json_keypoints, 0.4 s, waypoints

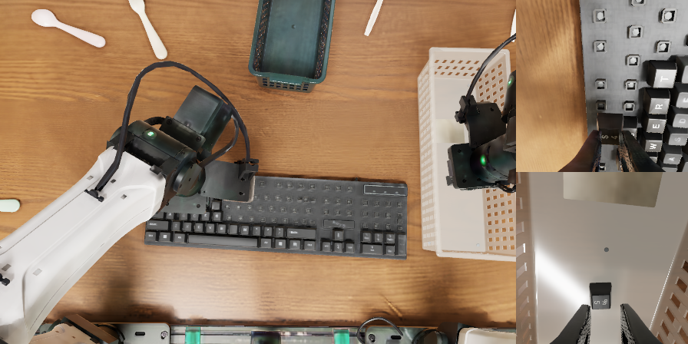R 277 -318 44, 5 -2 -100, 10 -99 3, 20. L 255 118 61, 10 1 -99, -99 6 -10, 14. Camera 133 3 719, 21 2 -98, 1 -100 -2
{"right": {"points": [271.3, -315.5, 164.2, 275.0, -298.5, 43.8, 279.1, -338.0, 44.9]}, "left": {"points": [243.1, 117.3, 180.9, 238.4, 119.5, 59.8, 272.0, 117.5, 63.2]}}

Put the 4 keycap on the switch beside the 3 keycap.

{"right": {"points": [272.8, -316.8, 150.7, 270.1, -292.4, 30.5, 275.6, -343.0, 30.9]}, "left": {"points": [233.4, 119.2, 167.9, 231.1, 120.0, 47.1, 259.1, 118.1, 49.8]}}
